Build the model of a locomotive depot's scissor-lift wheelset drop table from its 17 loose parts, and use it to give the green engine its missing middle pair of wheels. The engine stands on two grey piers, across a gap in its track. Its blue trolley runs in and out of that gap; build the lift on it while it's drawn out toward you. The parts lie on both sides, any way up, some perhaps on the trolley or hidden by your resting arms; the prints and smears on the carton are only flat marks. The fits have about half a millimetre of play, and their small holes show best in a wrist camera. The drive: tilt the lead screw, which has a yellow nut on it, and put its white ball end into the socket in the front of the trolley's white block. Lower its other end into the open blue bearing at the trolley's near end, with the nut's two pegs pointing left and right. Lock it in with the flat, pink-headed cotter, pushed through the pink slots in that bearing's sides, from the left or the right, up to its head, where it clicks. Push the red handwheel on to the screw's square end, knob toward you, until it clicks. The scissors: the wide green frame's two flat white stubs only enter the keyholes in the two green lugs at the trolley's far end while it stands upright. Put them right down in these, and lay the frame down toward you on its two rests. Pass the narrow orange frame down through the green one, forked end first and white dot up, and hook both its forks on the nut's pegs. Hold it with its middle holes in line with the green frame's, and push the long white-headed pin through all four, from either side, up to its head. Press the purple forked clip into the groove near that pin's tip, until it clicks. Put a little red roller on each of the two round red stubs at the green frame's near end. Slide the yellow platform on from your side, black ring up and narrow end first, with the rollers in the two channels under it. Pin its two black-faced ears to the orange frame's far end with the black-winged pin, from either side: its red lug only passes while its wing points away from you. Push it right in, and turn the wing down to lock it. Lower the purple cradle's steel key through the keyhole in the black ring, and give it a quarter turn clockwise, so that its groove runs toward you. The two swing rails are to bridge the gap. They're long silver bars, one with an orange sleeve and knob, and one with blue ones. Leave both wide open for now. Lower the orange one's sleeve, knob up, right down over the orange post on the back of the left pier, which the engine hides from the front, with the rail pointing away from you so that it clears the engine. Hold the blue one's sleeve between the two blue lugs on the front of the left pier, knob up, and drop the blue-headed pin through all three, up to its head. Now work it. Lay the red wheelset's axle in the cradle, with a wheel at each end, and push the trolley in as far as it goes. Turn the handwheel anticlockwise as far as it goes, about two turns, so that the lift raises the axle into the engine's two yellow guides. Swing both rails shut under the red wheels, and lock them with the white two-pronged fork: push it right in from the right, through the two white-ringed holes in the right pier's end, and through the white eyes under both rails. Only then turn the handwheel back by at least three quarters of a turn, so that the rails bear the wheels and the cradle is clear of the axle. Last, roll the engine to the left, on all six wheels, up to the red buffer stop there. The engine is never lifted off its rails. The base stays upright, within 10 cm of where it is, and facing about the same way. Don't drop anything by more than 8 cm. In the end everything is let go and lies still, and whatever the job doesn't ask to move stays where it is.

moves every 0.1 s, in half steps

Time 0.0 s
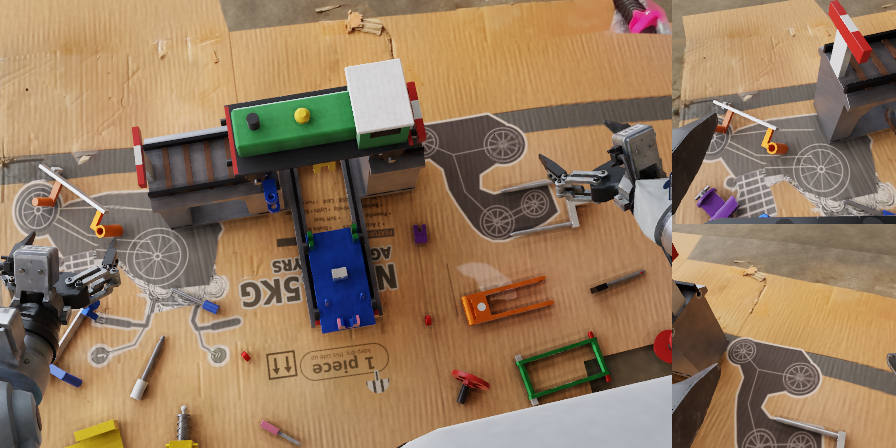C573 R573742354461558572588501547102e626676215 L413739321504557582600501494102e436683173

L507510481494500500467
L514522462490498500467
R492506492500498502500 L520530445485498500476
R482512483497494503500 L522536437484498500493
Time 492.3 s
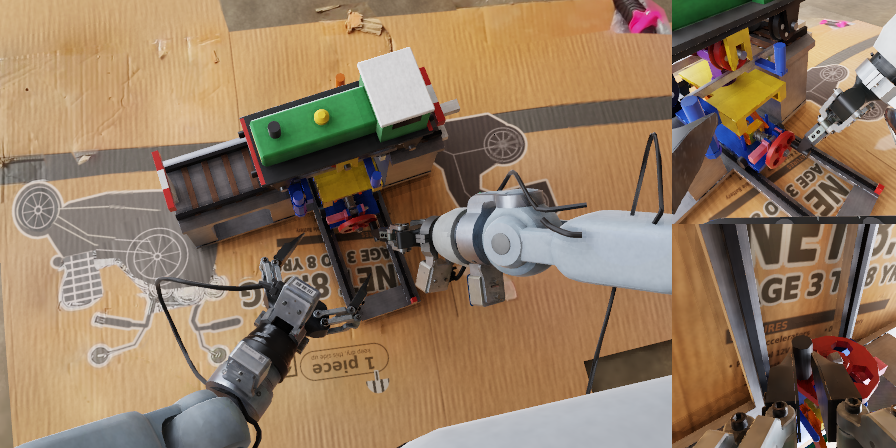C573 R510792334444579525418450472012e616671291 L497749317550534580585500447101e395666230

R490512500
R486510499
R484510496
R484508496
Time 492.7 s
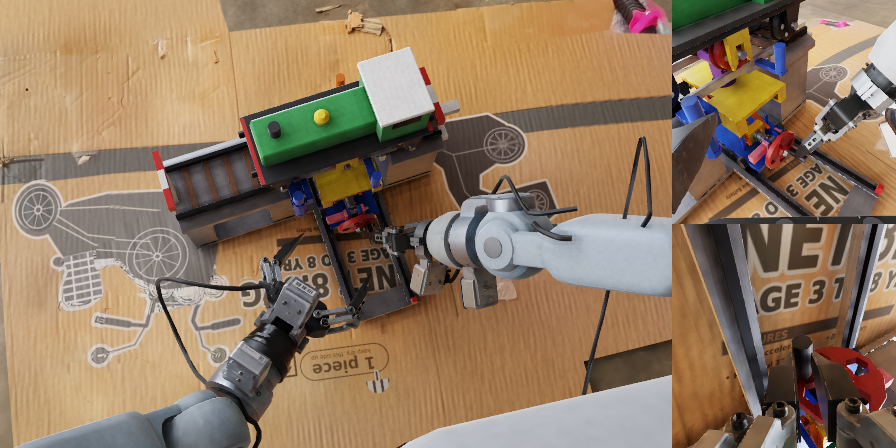C573 R509794333444579525418451472012e614673291 L497749317550534580585500447101e395666230

R483506496
R481506495
R481504495
R484502496
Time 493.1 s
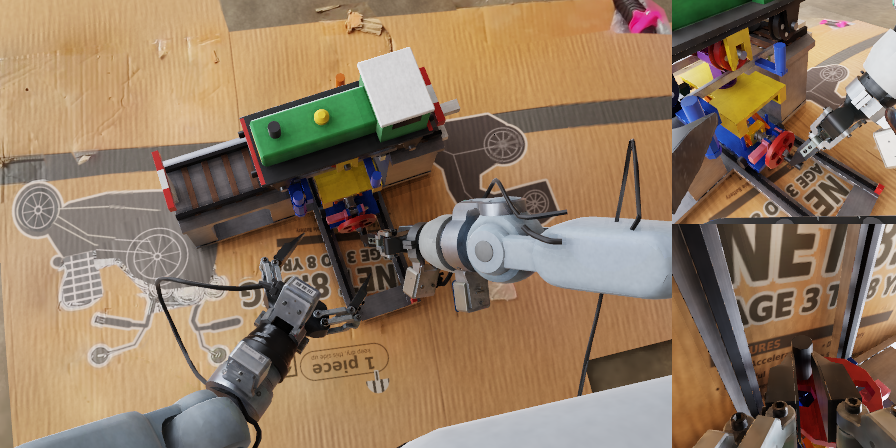C573 R506795332444579525418451472012e612675291 L497749317550534580585500447101e395666230

R484502496
R483502496
R488500497
R494500499
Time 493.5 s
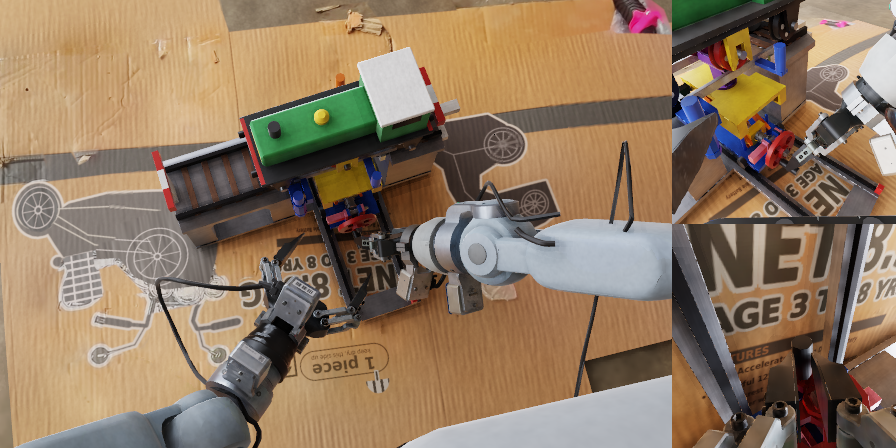C573 R504796332444579525418450472012e611676291 L497749317550534580585500447101e395666230

hold
hold
R498500501500502500514
R498500501500502500510
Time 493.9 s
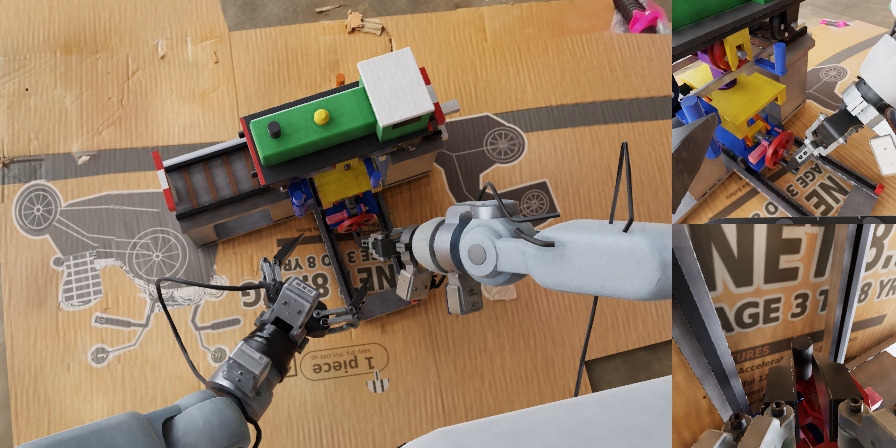C573 R504796332444579525418451472016e611676291 L497749317550534580585500447101e395666230

R498500500500500500508
hold
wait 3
R507488498
R516478496
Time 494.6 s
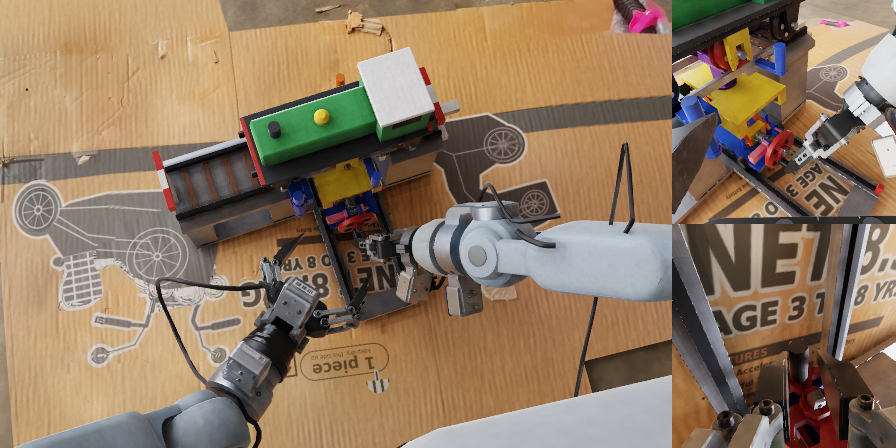C573 R505795331444579525418450472020e612675291 L497749317550534580585500447101e395666230

R527462490
R534452486
R521466491
R503484497
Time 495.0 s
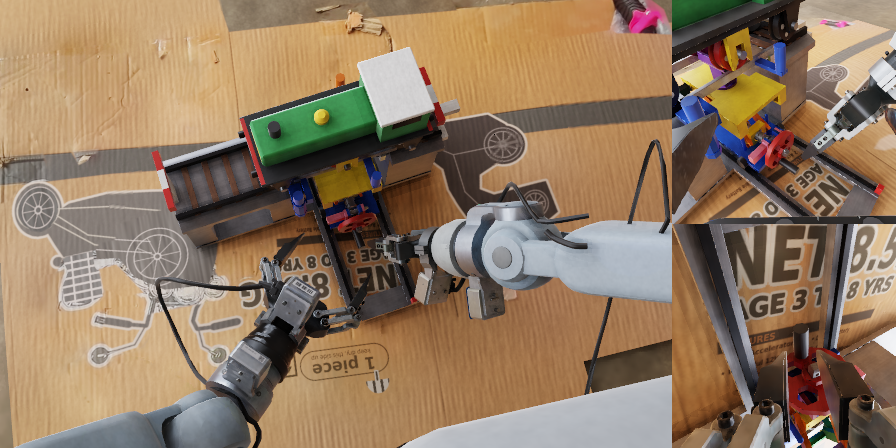C573 R510788329444579525418451472020e618670290 L497749317550534580585500447101e395666230

R498494500
hold
R501498504
R501498504
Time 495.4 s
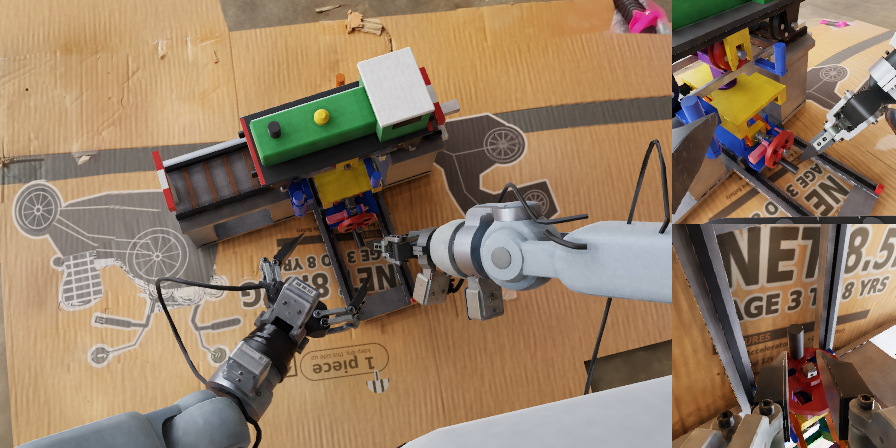C573 R509788329444579525418450472020e618670290 L497749317550534580585500447101e395666230

hold
hold
hold
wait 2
R511482499500500500479
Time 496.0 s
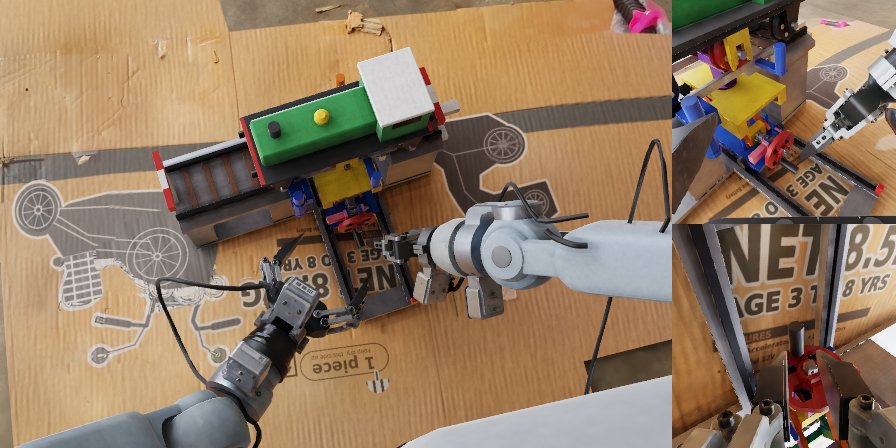C573 R510787329444579525418451472016e619669290 L497749317550534580585500447101e394666230

R521464499500500500479
R532448506502500500488 L485498500
R534442511 L468494502500502498500
R534446511502500499500 L462494505
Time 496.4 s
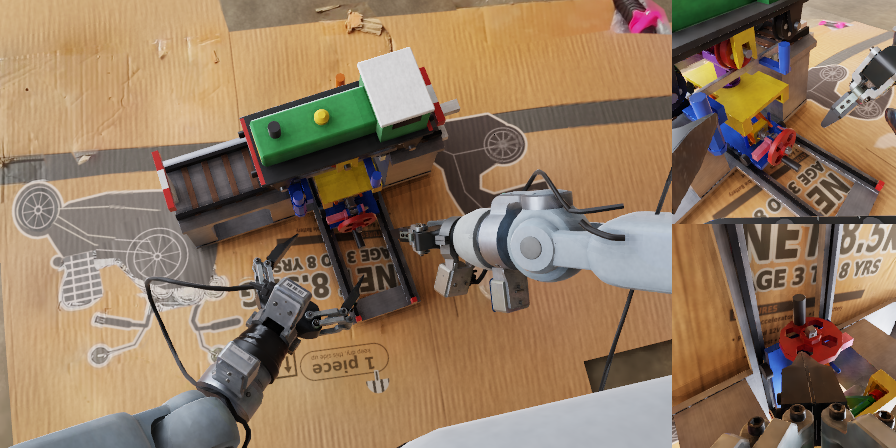C573 R517778331445579526417451472000e627662289 L494748317551533579584499446101e393664229

R533446515 L448492512
R535444515502500500500 L435488511502502500500
R540444520 L427488513
R536444519502500499500 L424488514502500499500
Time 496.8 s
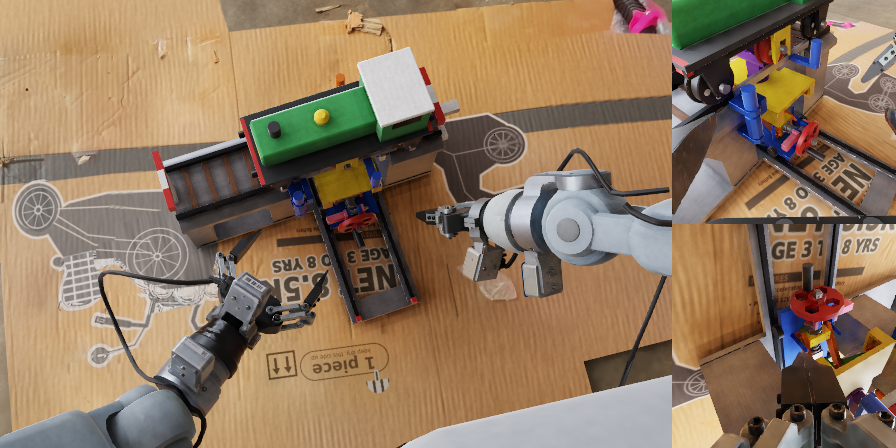C573 R525767334446579528417453472000e634654287 L482746318552533579583499445101e389657227

R533444523 L427486513
R533442525504500499500 L420488513502502500500
R532442529 L424488514
R528442528504500499500 L420488515502502500500
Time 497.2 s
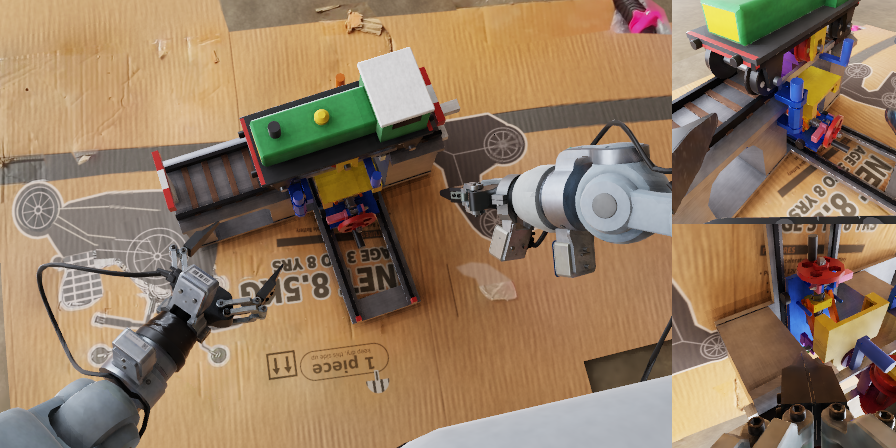C573 R533756340447579530416454471000e640645284 L468744320554531578582498443101e385650223

R527442534 L424486514e490474475
R522442536504502499500 L420488513e490478473
R516442543506502500500 L421488511502500499500
R512442542506500500500 L423490510
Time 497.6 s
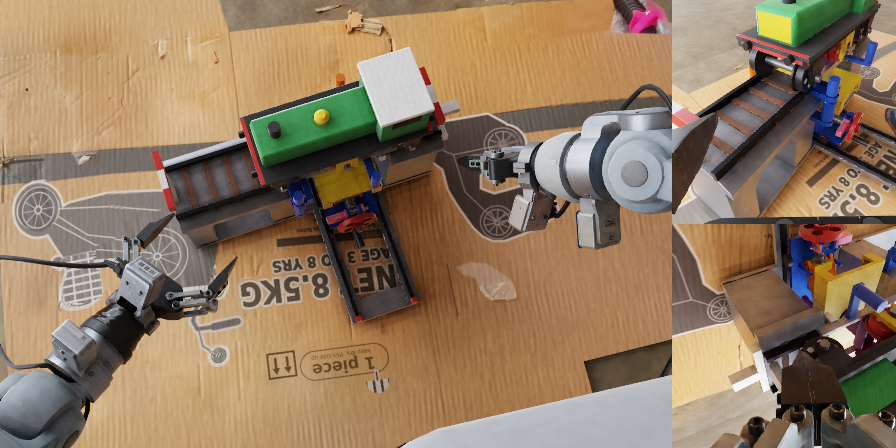C573 R537745347447579533415456470000e643640283 L453741322556530577582497442101e383645220

R502448550505502497500 L434492510
R491454553505502497500 L446490511502500500500
R482460549506500500500 L457492508
R490476532e492510506 L467496506
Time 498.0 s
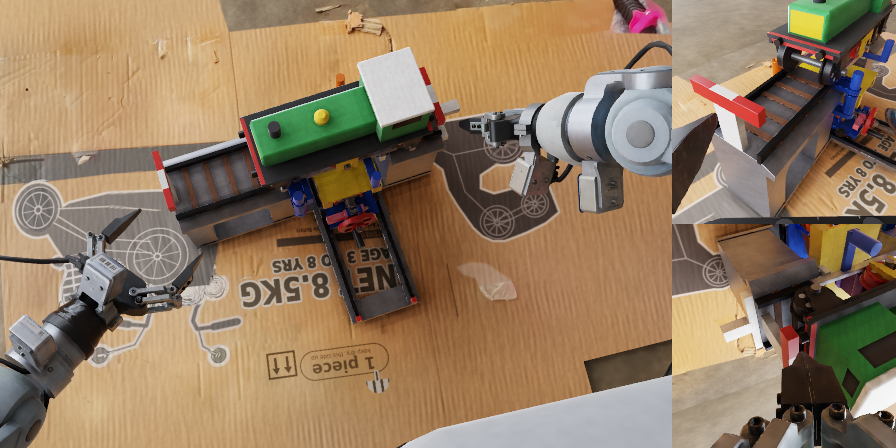C573 R536736356449578536414458470000e642638284 L444740323556530577581497442101e382643218

R489484528e492514506 L476494506e502502484
R485490525502500499500 L480494505e502504482
R485490525 L479498503500500500500
R489492520 L484500500
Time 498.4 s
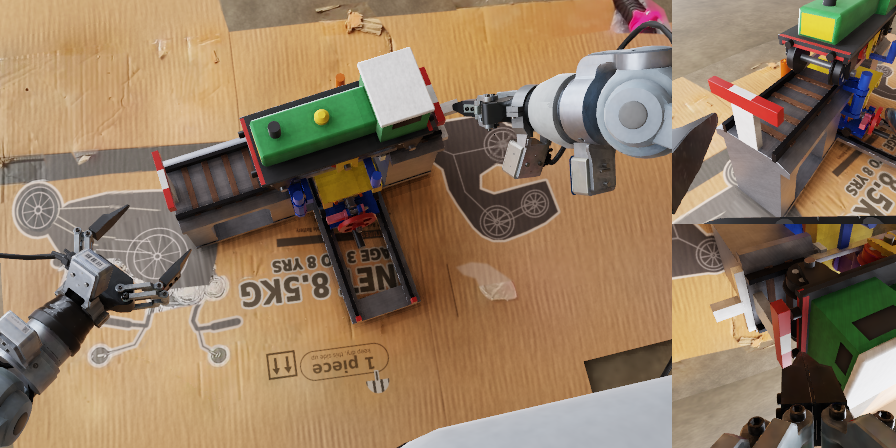C573 R534733361450578537414459469000e641640286 L440739324556529577581497442101e382643217

R491492518 L485498500
R492494515 L491498502
R493496513502502499500 L495498503
R493496513 Le503508488
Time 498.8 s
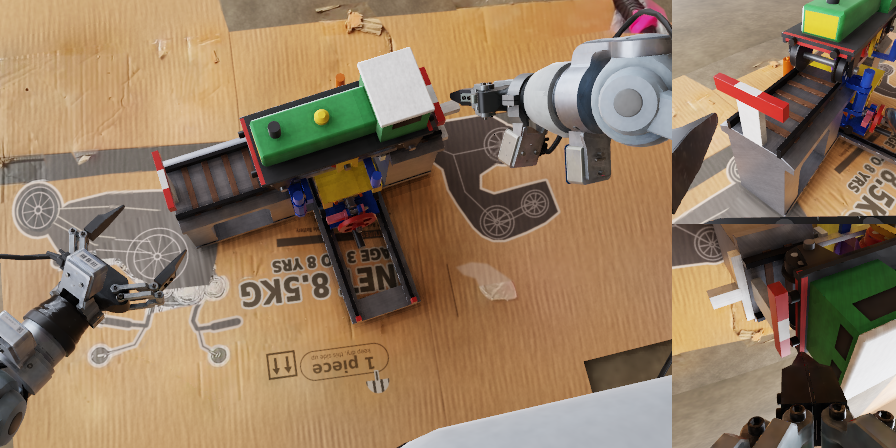C573 R533732364451578538413460470000e640641287 L439739324556529577581498442101e382643216

R489496512 Le503508486
R489496510
R497500505
hold
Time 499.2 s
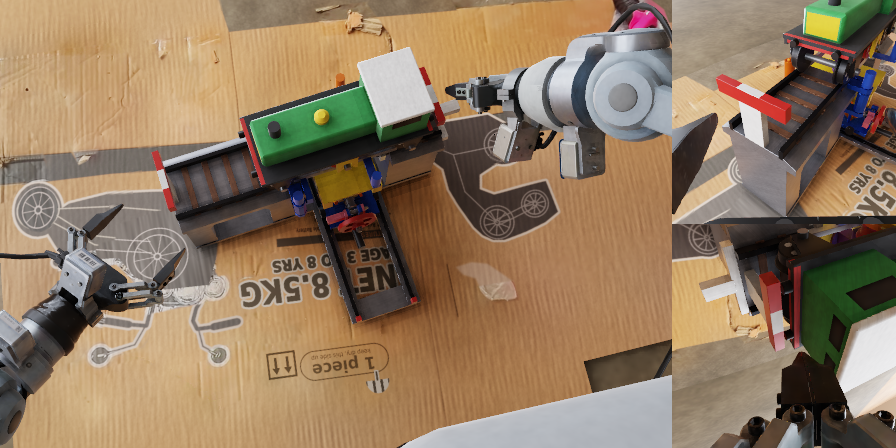C573 R531731365450578539414460470000e639641288 L439739324556529577581498442101e383643215

hold
hold
hold
hold
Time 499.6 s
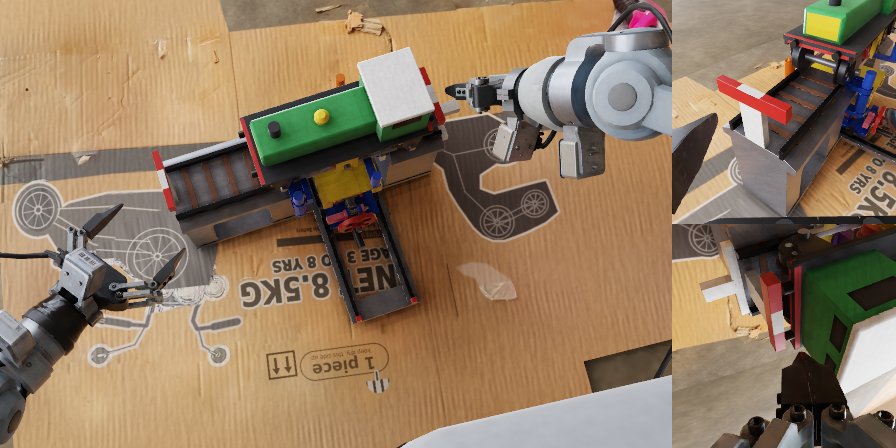C573 R531732365450578538414460470000e639642289 L439739324556529577581498442101e383643215

hold
R495504503
R492508506
R490510506
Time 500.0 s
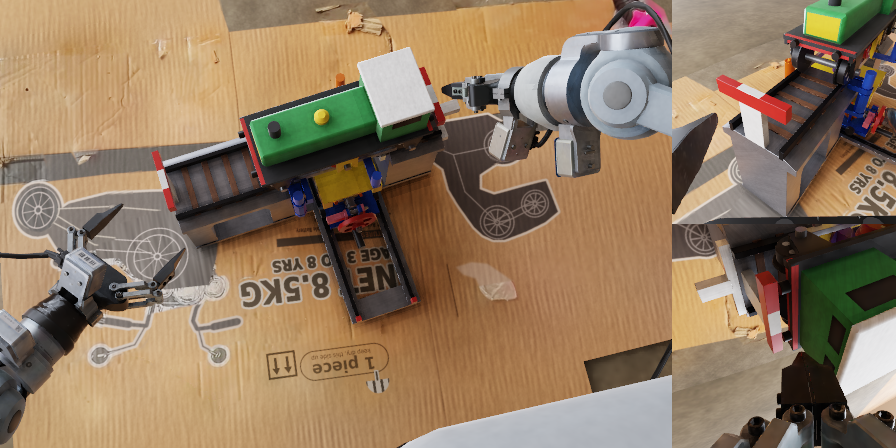C573 R530732366450578538414460470000e638642289 L439739324556529577581498442101e383643215

R493512504
R493512504
R495512505
R495514505502502500500
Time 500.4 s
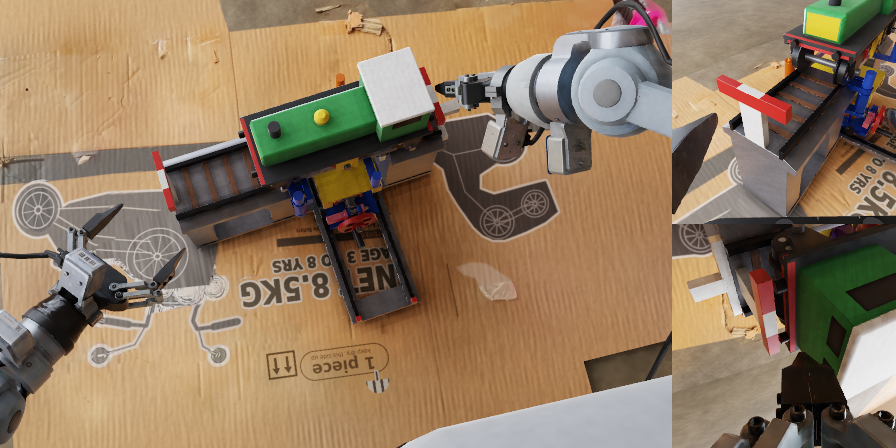C573 R528734368450577539414460470000e636644291 L439739324556529577581498442101e383643215

R495516505
R493518502
R493514504
R495512503
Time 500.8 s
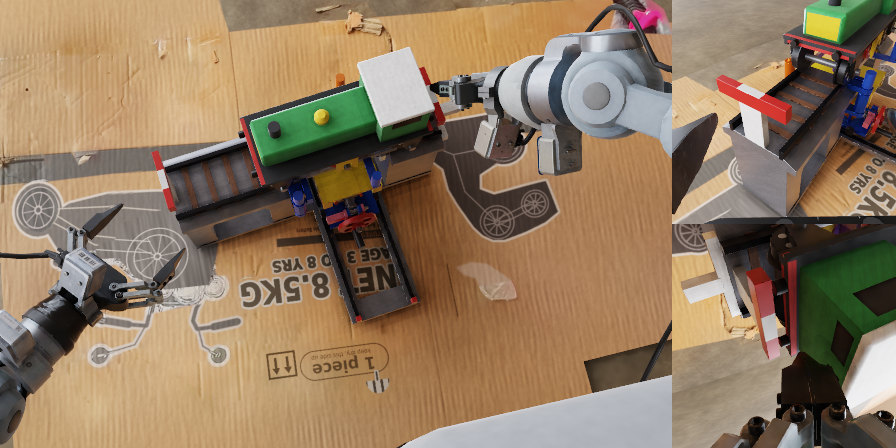C573 R527736369450577539414460470000e635646292 L439739324556529577581498442101e383643215

R496512501
R493514502
R495512503
R494508499
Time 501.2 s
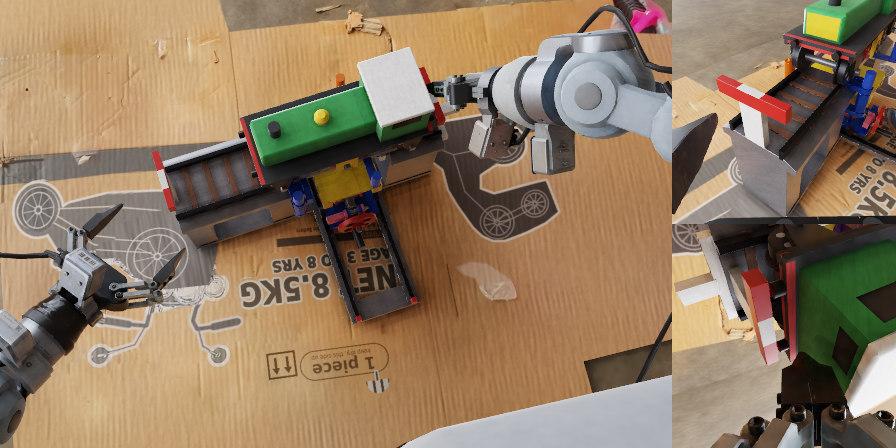C573 R526738369450577539414460470000e633647293 L439739324556529577581498442101e383643215

R491506496
R485504492
R485504492
R484502490
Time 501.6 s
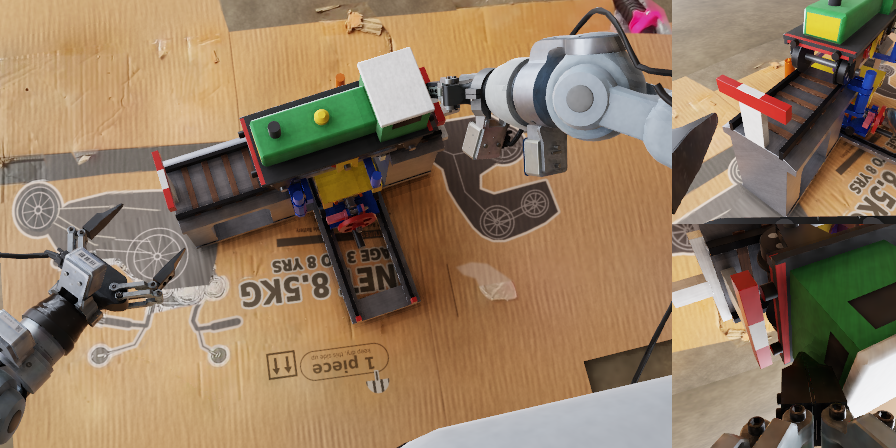C573 R524738369451577540413460470000e632648294 L439739324556529577581498442101e383643215

R484502490
R482502489
R482502489
R482502489
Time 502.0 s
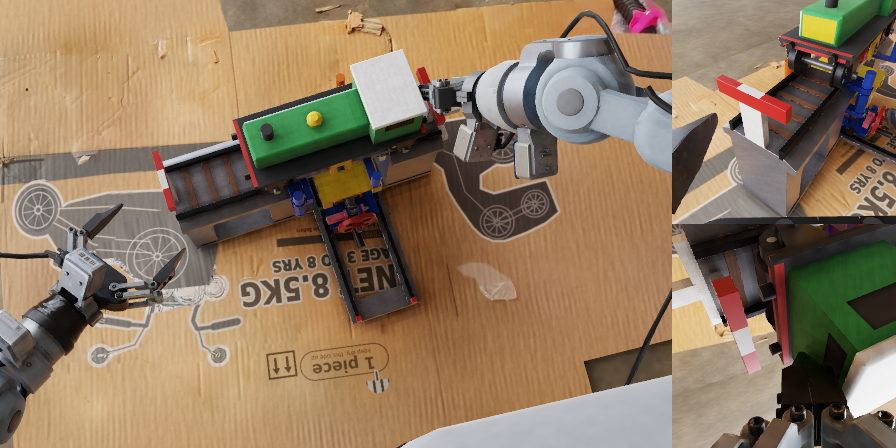C573 R521738368451577540413460470000e631649295 L439739324556529577581498442101e383643215

R482502489
R482502489
R482502489
R484502490
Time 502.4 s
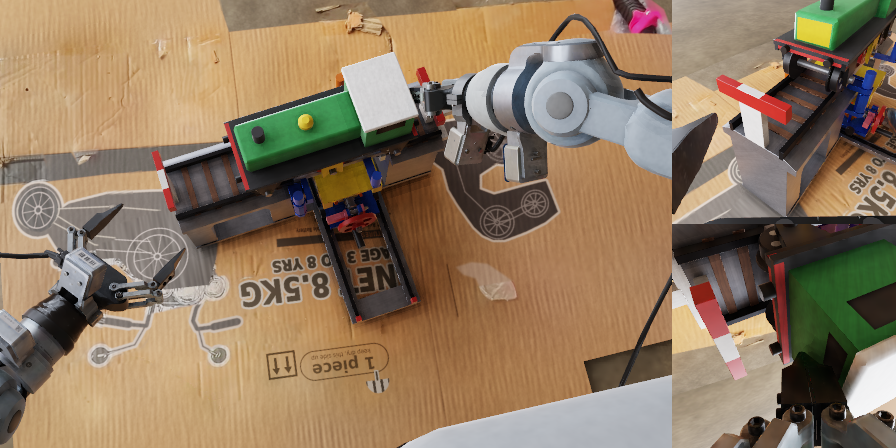C573 R518738367451577540413460470000e630650296 L439739324556529577581498442101e383643215

R484502488
R484502488
R481502487
R480502489
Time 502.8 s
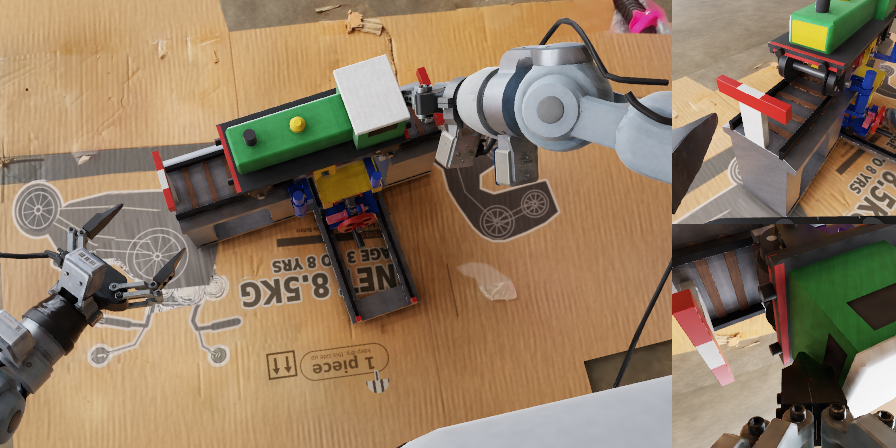C573 R515738366451577540413460470000e628651296 L439739324556529577581498442101e383643215

R482502489
R484502490
R484500490
R482500489
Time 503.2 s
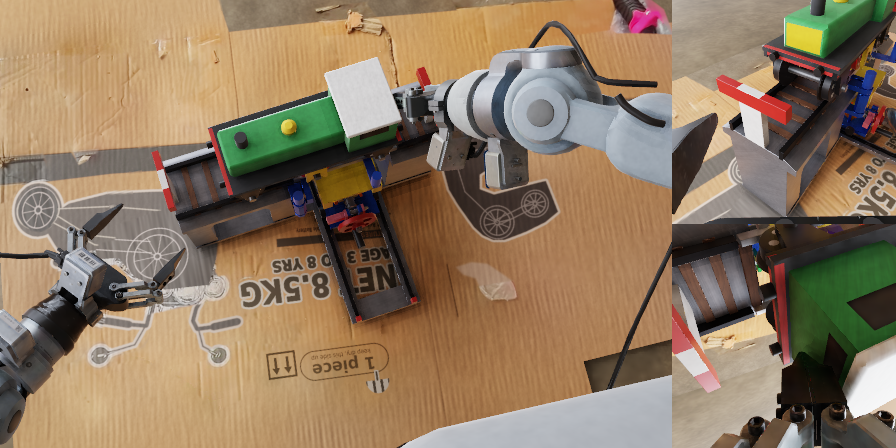C573 R513738366451577540413460470000e627652297 L439739324556529577581498442101e383643215

R482502489
R484502490
R484502490
R484502490
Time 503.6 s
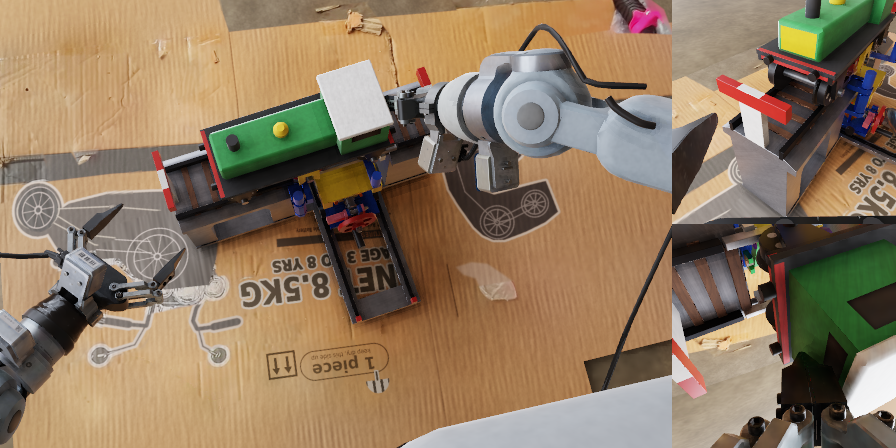C573 R510738365451577540413460470000e625653298 L439739324556529577581498442101e383643215

R483500487
R483500487
R482502489
R482502489
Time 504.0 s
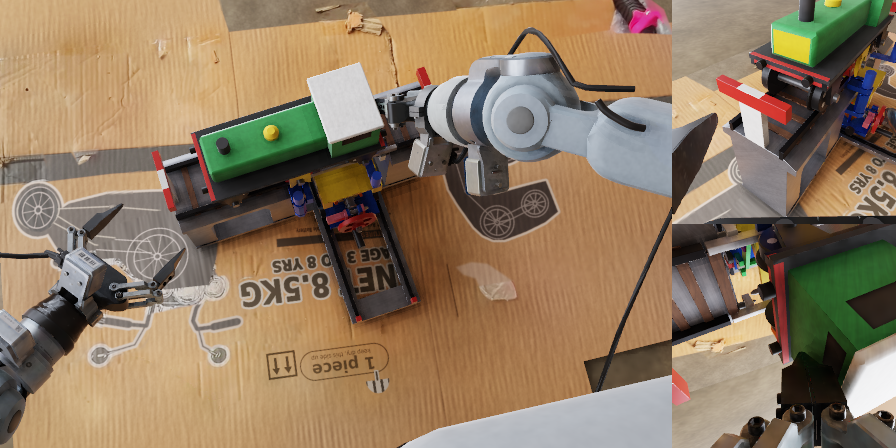C573 R507738364450577540413460470000e624654299 L439739324556529577581498442101e383643215

R484502490
R484502490
R482502489
R484502488
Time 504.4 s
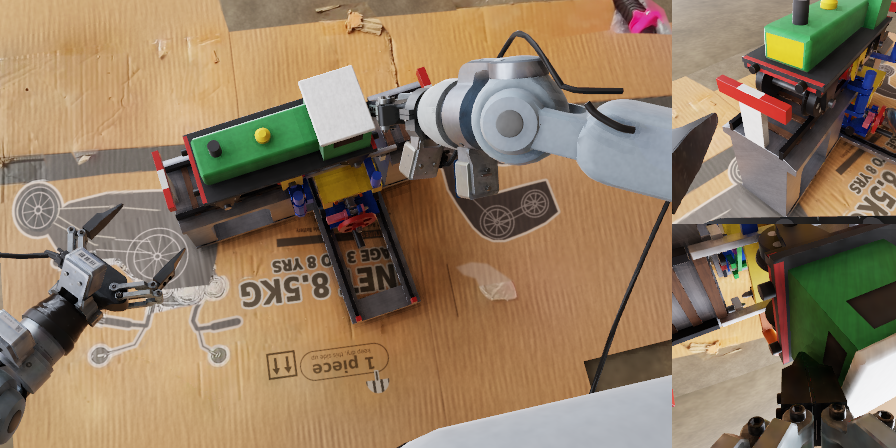C573 R504738363451577540413460470000e622655300 L439739324556529577581498442101e383643215

R484502490
R484502490
R482502489
R492502492
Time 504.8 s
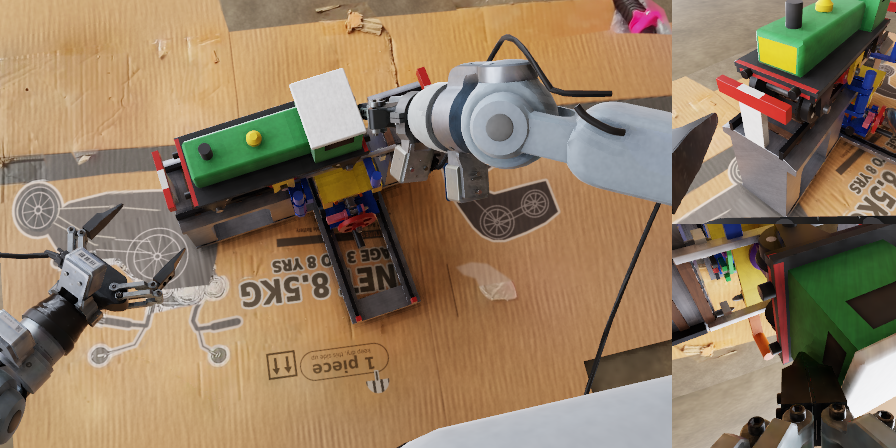C573 R501738362450577540413460470000e620656301 L439739324556529577581498442101e383643215

R496502493
R499502496
R499502496
R499502496
R499502496
R499502496
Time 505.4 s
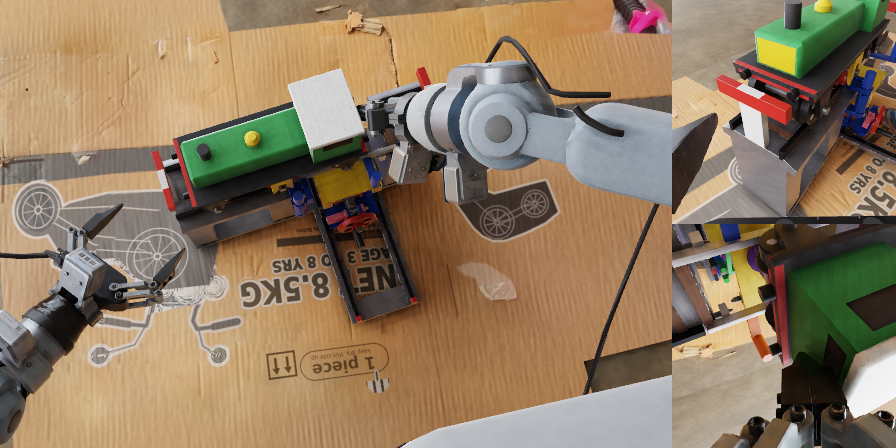C573 R501738361450577540413460470000e620657301 L439739324556529577581498442101e383643215

hold
hold
hold
R496500499
R493500496
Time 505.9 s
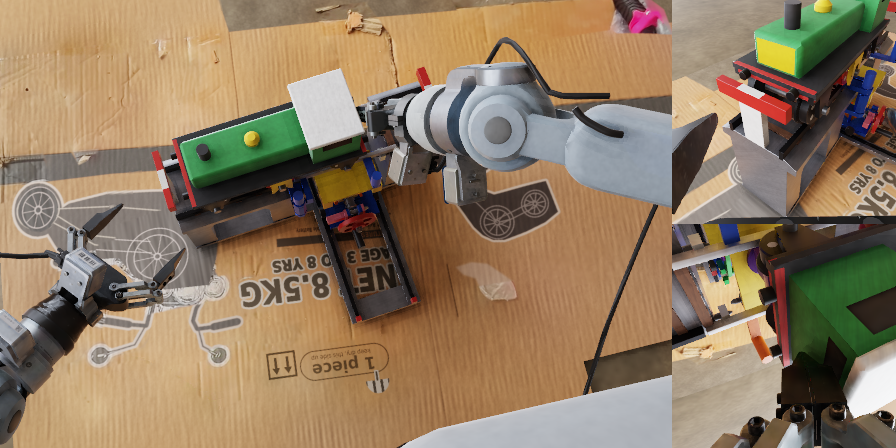C573 R501738361450577540413460470000e620657301 L439739324556529577581498442101e383643215

R491500496
R489498495
R490498498
R488500497
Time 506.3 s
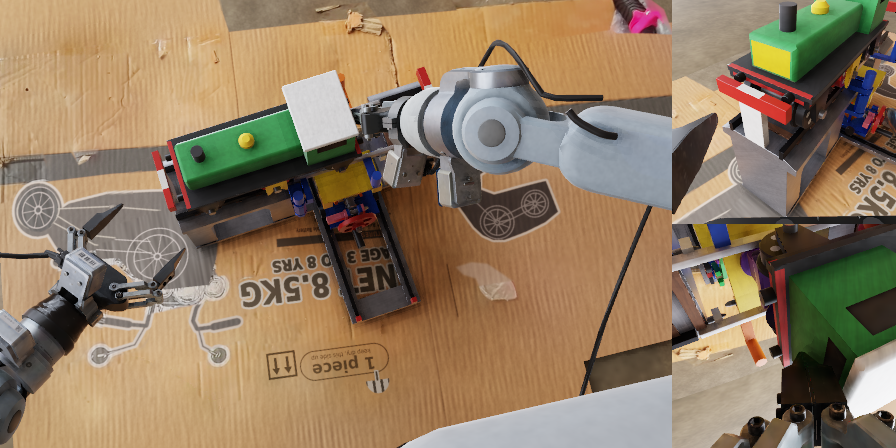C573 R499738360450577539413460470000e619657301 L439739324556529577581498442101e383643215

R488500497
R490500498
hold
hold
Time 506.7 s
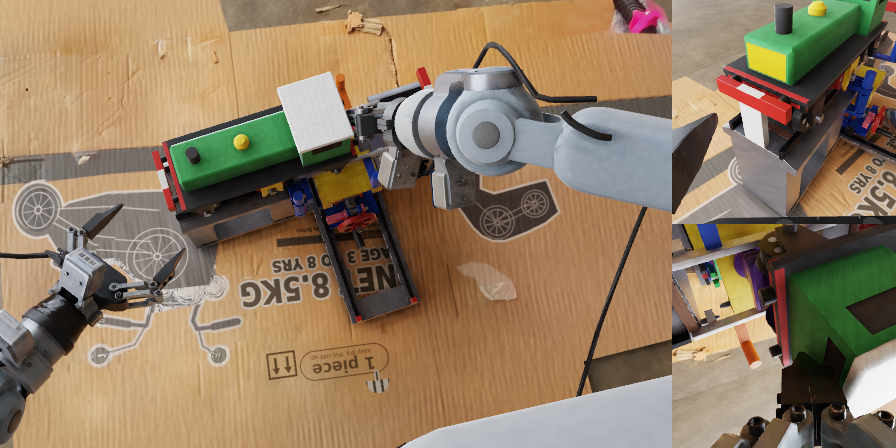C573 R498738360450577540413460470000e618658302 L439739324556529577581498442101e383643215

hold
hold
R510494502
R519490505
R540476506
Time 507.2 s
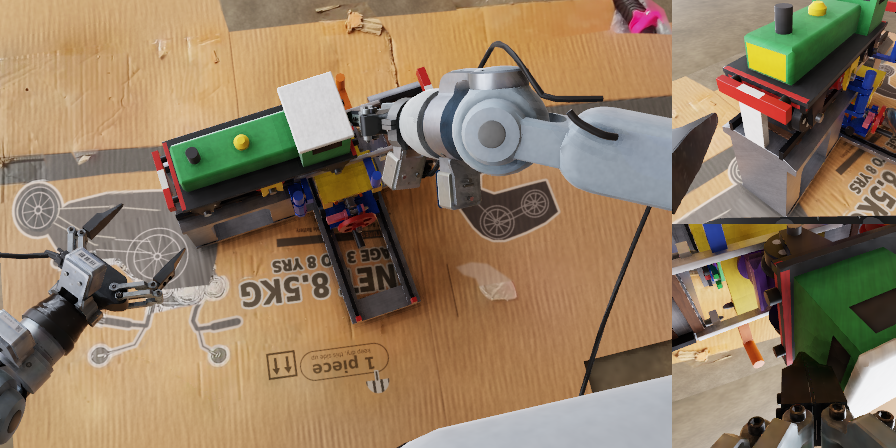C573 R500737359450578539414460470000e621656300 L439739324556529577581498442101e383643215

R554462507
R566450500502500500540
R573446489502500500540
R573452481502500500540
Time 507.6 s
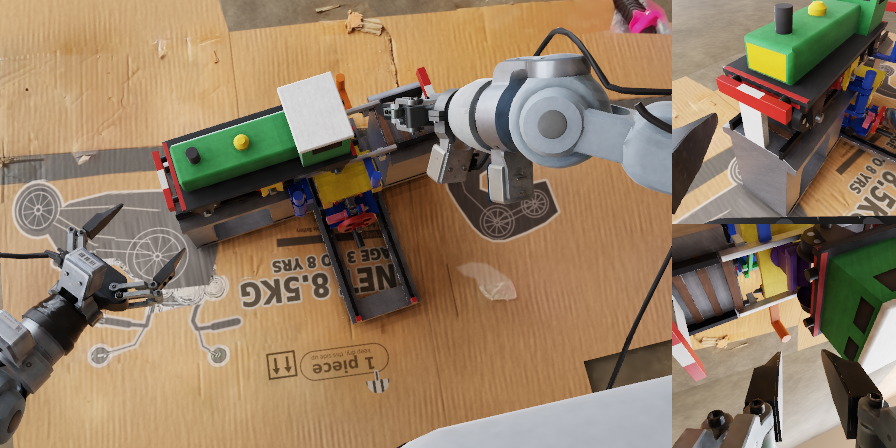C573 R513729358450577539414460470033e631649295 L439739324556529577581498442101e383643215

R559462480502498500540
R546472481500498500540
R528484488500500500540
R525486492500500500534
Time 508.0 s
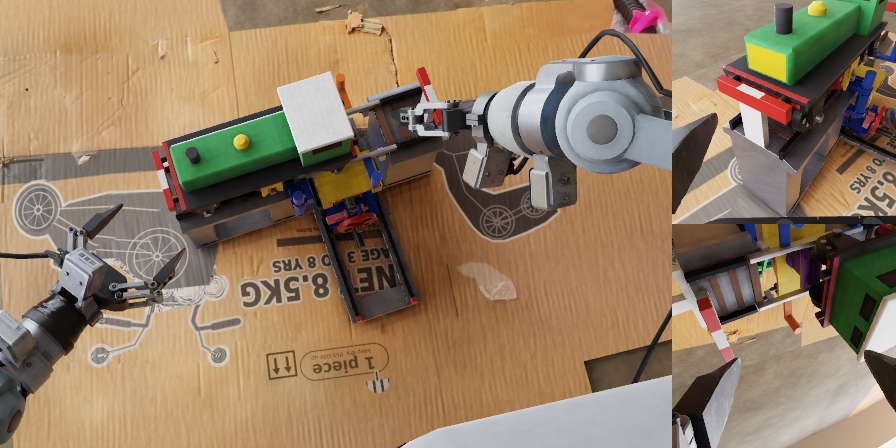C573 R521724355450577539414459469085e638642289 L439739324556529577581498442101e383643215

R526486488500500500521
R529488491500502498510
R521490491
R518490494
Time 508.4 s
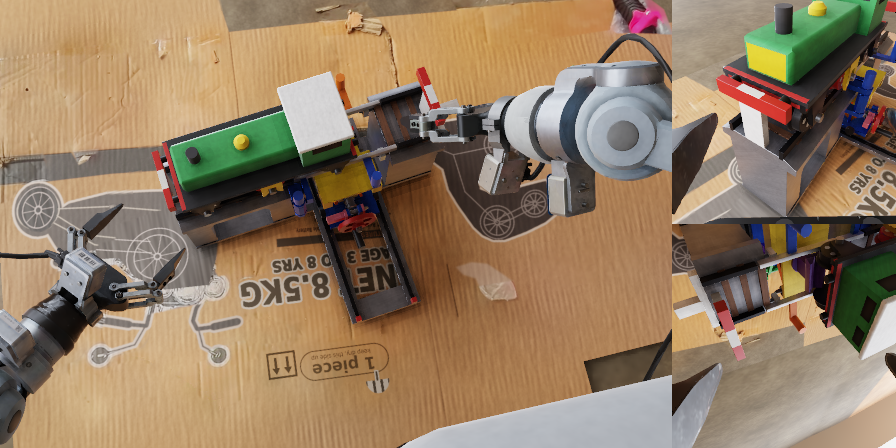C573 R525723353450577539414460470100e641639286 L439739324556529577581498442101e383643215

R517490496
R514492495
R514492493
R516492494
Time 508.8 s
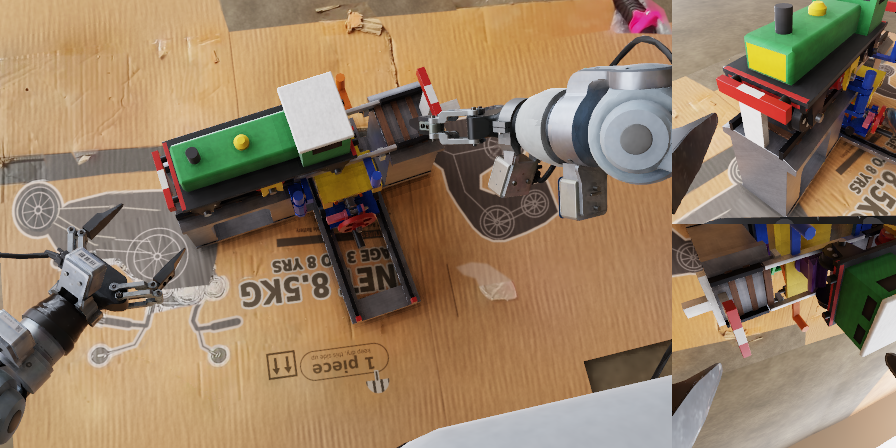C573 R528721352450577539414460470100e643638284 L439739324556529577581498442101e383643215

R513494497
R506498500
hold
hold
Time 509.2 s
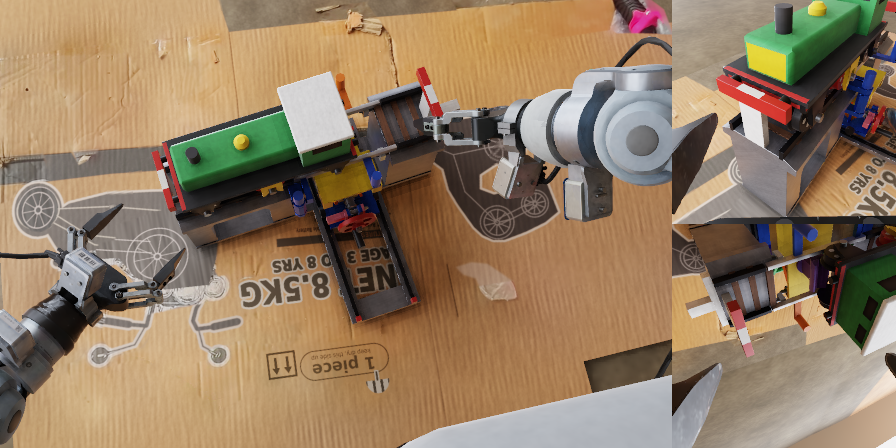C573 R529721351450577539414460470100e644637283 L439739324556529577581498442101e383643215

hold
hold
hold
hold
